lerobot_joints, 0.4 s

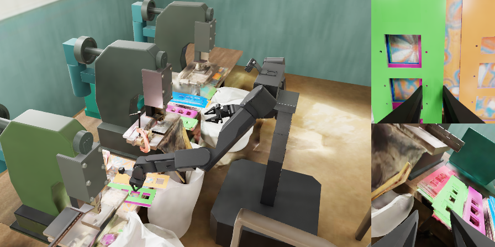R joints 9 21 33 -118 15 -5 30, 345 -78 144, 90 35 -28, 44 -78 44, 45. L joints 41 -40 -31 41 50 -4 -63, 513 516 26, 22 5 -97, 17 -98 -1, 27. Camera -181 1524 1246, 32 -76 -56, -92 -38 0
{"right_j1.pos": 9.4, "right_j2.pos": 21.3, "right_j3.pos": 33.0, "right_j4.pos": -118.4, "right_j5.pos": 14.6, "right_j6.pos": -5.3, "right_j7.pos": 30.0, "right_grip.pos": 45, "left_j1.pos": 40.6, "left_j2.pos": -40.5, "left_j3.pos": -30.9, "left_j4.pos": 41.2, "left_j5.pos": 49.8, "left_j6.pos": -4.1, "left_j7.pos": -63.1, "left_grip.pos": 27}

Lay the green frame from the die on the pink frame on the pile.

{"right_j1.pos": 9.4, "right_j2.pos": 21.3, "right_j3.pos": 33.0, "right_j4.pos": -118.4, "right_j5.pos": 14.6, "right_j6.pos": -5.3, "right_j7.pos": 30.0, "right_grip.pos": 46, "left_j1.pos": 41.6, "left_j2.pos": -39.7, "left_j3.pos": -31.4, "left_j4.pos": 38.0, "left_j5.pos": 49.4, "left_j6.pos": -5.6, "left_j7.pos": -61.7, "left_grip.pos": 0}
